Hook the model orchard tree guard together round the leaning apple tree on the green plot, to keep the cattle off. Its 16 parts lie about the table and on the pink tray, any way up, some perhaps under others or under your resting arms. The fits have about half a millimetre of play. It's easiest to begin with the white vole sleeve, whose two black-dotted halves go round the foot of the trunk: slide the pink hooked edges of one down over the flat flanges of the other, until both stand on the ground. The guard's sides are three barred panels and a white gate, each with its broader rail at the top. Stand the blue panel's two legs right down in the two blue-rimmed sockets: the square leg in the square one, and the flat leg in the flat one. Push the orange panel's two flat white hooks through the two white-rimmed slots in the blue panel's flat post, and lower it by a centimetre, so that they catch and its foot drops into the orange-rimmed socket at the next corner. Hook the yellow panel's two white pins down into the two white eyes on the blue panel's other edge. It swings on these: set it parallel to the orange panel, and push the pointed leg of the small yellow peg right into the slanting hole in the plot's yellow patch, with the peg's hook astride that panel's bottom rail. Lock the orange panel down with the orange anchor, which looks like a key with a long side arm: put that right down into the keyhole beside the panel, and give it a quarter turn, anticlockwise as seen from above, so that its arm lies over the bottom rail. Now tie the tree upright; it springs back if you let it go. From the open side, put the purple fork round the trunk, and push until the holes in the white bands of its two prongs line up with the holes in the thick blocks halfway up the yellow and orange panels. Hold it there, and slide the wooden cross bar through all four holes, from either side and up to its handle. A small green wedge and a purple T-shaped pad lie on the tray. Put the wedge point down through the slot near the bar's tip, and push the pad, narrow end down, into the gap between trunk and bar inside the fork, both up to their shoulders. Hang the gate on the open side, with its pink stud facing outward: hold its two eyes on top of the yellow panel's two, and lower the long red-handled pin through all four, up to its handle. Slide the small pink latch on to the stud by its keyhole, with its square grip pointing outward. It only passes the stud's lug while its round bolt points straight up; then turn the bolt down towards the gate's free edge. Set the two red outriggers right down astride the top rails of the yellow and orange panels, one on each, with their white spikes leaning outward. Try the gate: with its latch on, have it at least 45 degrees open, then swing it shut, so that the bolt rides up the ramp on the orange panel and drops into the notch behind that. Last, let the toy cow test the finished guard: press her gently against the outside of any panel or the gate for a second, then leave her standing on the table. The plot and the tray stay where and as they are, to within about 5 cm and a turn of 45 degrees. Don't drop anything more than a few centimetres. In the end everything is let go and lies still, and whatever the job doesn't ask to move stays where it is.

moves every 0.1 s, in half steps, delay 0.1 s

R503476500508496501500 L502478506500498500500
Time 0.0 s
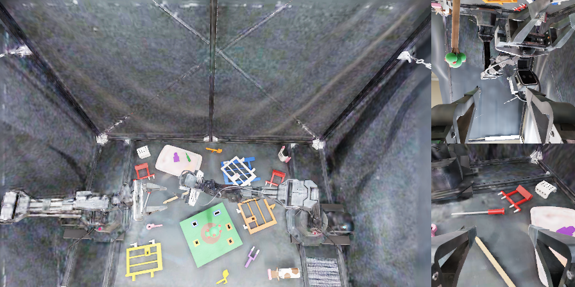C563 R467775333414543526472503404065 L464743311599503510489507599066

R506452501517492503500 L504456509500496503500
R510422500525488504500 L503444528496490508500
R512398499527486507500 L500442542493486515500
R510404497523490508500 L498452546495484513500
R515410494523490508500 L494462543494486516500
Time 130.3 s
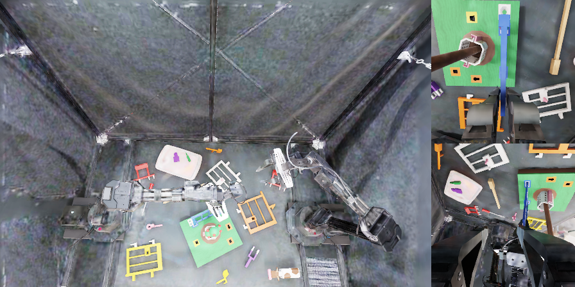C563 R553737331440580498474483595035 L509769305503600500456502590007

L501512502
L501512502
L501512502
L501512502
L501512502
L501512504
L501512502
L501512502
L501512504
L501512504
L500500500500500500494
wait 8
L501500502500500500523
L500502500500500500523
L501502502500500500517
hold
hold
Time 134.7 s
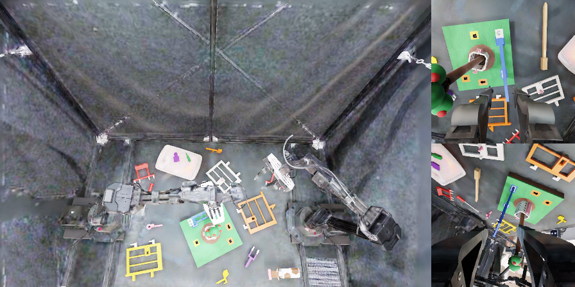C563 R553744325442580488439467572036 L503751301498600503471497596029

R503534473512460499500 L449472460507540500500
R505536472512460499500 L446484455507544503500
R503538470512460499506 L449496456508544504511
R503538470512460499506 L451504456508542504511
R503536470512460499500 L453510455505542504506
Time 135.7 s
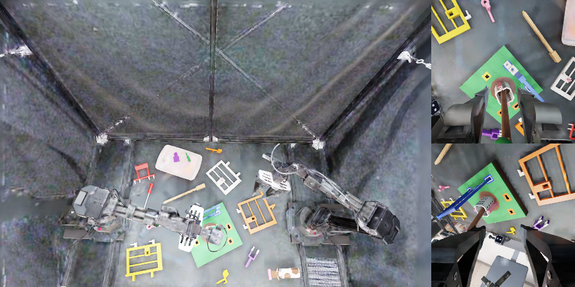C563 R554756314454585473411456513041 L483756283494599515536488593039

R507538473513458498500 L460542447502544506500
R507536473515458497500 L460544447502542506500
R509536474514460495500 L458548449502542506500
R509534474515460497500 L458550449502542506500
R507524483508474497500 L472530464501528504500
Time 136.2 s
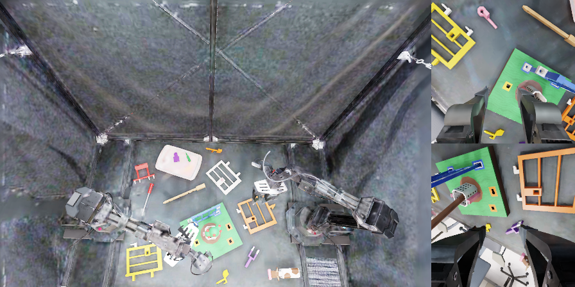C563 R554762309463588470412457482041 L476766273493598518562489578039

R507524483508474497500 L470532468501528504500
R509528481510468497500 L463540465501534504500
R507524483508474497500 L471532469501528504500
R507524483509474496500 L466536466501528504500
R509526481512470496500 L460544467500532507500
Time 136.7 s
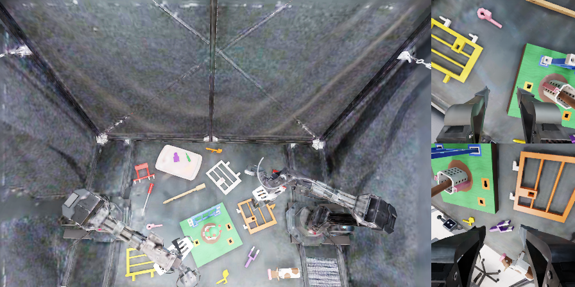C563 R555766305470591470418460460041 L469774266494598521578492562039

R508522484509474499500 L466536473501526504500
R508524484508474497500 L461538474501528504500
R508526484509470496500 L457546474500534507500
R510522486509474496500 L462538478499528506500
R508522484509474496500 L460542479501528504500
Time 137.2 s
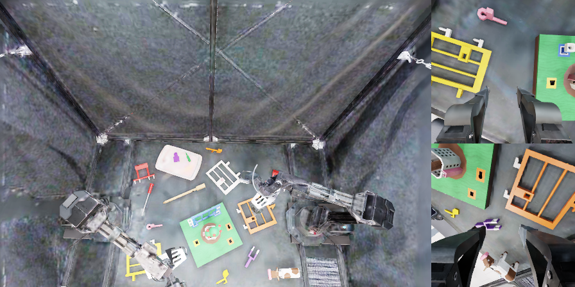C563 R556770302478593472429465438041 L460785261494597524591496542039

R508524484510472497500 L454550484502530506500
R508522487510474497500 L457546484502528506500
R510520486509474496500 L461554491502524506500
R509520489509474496500 L466564500501520504500
R508520487509474499500 L466574504502520506500
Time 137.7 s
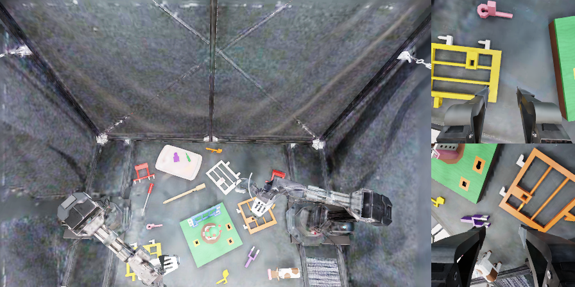C563 R556774299485596475443471423041 L453795259496597525597498525039

R507522485510468497500 L475552503502514506500
R508526484513462498500 L484528502501506504500
R509530481515458497500 L491514501
R509528481515458497500 L491510501
R509528481514458495500 L493508500
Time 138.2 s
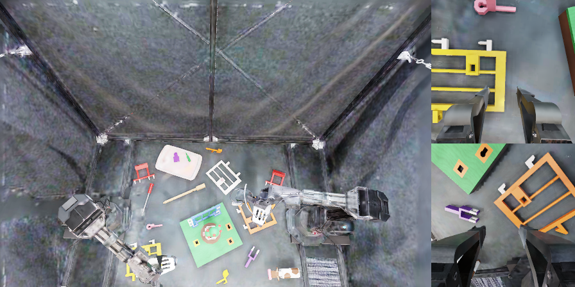C563 R556777296491598481465479409041 L450801259496597525598499520039

R510528483512458496500 L493508500
R508530484513458498500 L493508500
R508530484513458498500 L493508500
R508530484515458497500 L493508500
R508532484515458497500 L496506501
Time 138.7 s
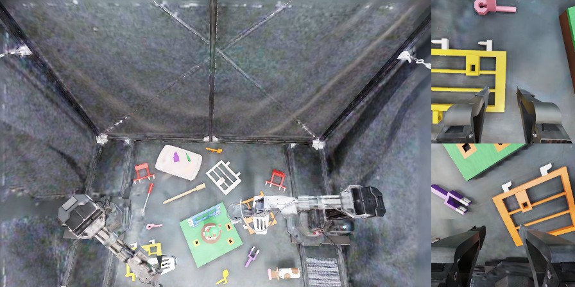C563 R556783293497599489497489401041 L450801259496597525598499520039

R508534484513458498500 L496504498
R508536484512458496500 L497504500
R509536489510470497500
R510534493506480498500
R510530497503488498500
